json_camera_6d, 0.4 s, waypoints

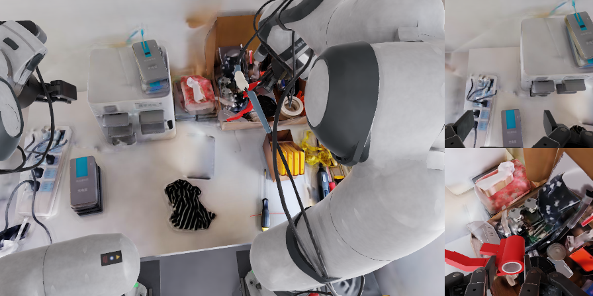R 110 -187 975, -45 27 85, 42 -78 47, 39. L -358 -97 661, -10 3 99, 99 -7 10, 89. Camera 934, 7 -48 -88
{"right": {"position": [0.110, -0.187, 0.975], "rotation": [-0.786, -0.571, -0.237, 0.423, -0.776, 0.468], "gripper": 0.039}, "left": {"position": [-0.358, -0.097, 0.661], "rotation": [-0.071, -0.997, 0.022, 0.992, -0.068, 0.103], "gripper": 0.089}}

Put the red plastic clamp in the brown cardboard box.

{"right": {"position": [0.178, -0.232, 1.029], "rotation": [-0.819, -0.511, -0.260, 0.309, -0.776, 0.550], "gripper": 0.000}, "left": {"position": [-0.358, -0.097, 0.661], "rotation": [-0.070, -0.997, 0.022, 0.992, -0.068, 0.103], "gripper": 0.089}}
